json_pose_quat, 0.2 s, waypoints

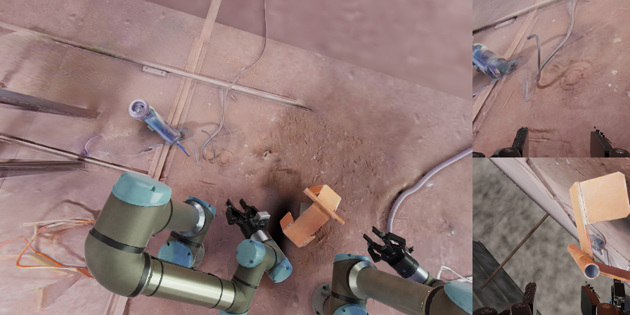R 287 -323 155, 41 91 1, -68 31 -67, 39. L 239 170 121, 51 63 -58, 35 -77 -53, 53. Camera 206 158 1239, 17 6 -98, 32 -95 0
{"right": {"position": [0.287, -0.323, 0.155], "rotation": [0.694, -0.569, 0.416, 0.148], "gripper": 0.039}, "left": {"position": [0.239, 0.170, 0.121], "rotation": [0.330, -0.885, -0.079, -0.318], "gripper": 0.053}}

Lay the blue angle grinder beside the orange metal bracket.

{"right": {"gripper": 0.040}, "left": {"position": [0.272, 0.234, 0.138], "rotation": [0.340, -0.902, -0.168, -0.207], "gripper": 0.063}}
